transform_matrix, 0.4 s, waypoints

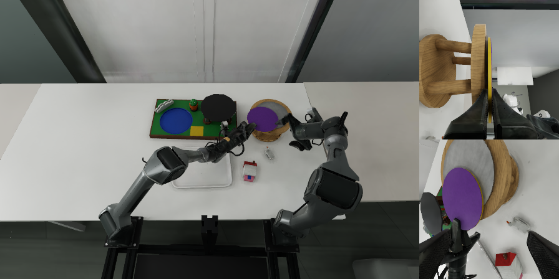R 342 -329 169, 46 37 -81, -55 -60 -59, 100. L 410 -213 117, 62 -78 0, 1 0 100, 4. Camera -137 -21 907, 52 0 -86, 0 -100 0
right matrix: 0.697 -0.547 0.464 0.342 -0.713 -0.598 0.365 -0.329 0.078 -0.585 -0.807 0.169; gripper: 0.100
left matrix: 0.783 0.007 0.622 0.410 0.622 0.003 -0.783 -0.213 -0.007 1.000 -0.002 0.117; gripper: 0.004

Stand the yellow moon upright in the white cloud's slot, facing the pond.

right matrix: 0.732 -0.347 0.586 0.287 -0.470 -0.880 0.067 -0.334 0.493 -0.325 -0.807 0.201
left matrix: 0.742 -0.284 0.607 0.371 0.525 -0.316 -0.790 -0.164 0.416 0.905 -0.085 0.200; gripper: 0.000
